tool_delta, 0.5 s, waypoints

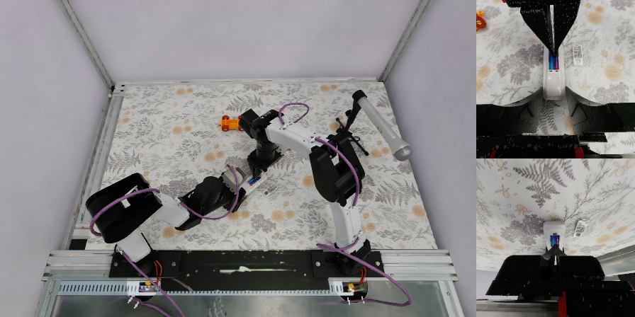R 38 908 463, 2 100 -3, 67 -3 -75, 0. L -20 935 414, 68 44 59, 65 -1 -76, 46. Camera 954, -2 86 50, 100 3 0

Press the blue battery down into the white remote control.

R521506473501500499500 L471499494501489501455
